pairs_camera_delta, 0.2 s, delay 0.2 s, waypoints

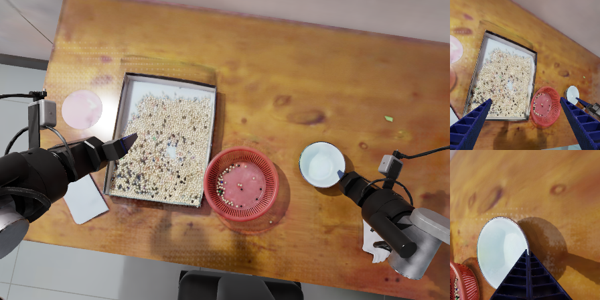R 290 57 970, -22 -46 86, 80 42 43, 2. L -212 -18 733, 38 -40 83, 87 -15 -47, 103. Camera 1002, 0 -17 -98

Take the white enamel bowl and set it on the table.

R: position x=+0 y=+1 z=+0 rotation rx=+0.1 ry=+0.1 rz=+0.1 grip=+27 | L: position x=+0 y=+0 z=+0 rotation rx=-0.3 ry=+0.2 rz=-0.2 grip=+1
